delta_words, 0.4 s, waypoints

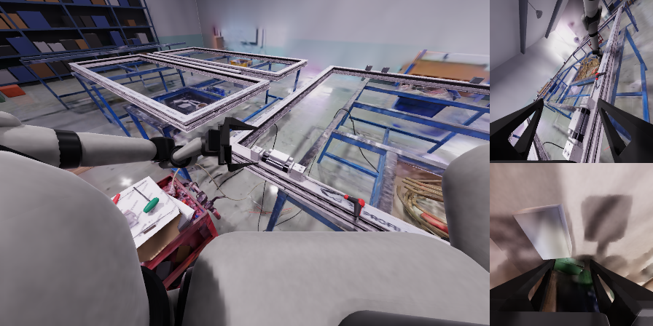R 688 607 77, 9 98 -16, 70 5 71, 61. L 24 231 287, 100 0 0, 0 71 -71, 89. Base. Camera 661, 0 72 70, 100 0 0

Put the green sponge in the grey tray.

R right 2 away 2 cw 1 tipright 1 close 1 L right 1 up 1 tipaway 0 open 1 B500500500
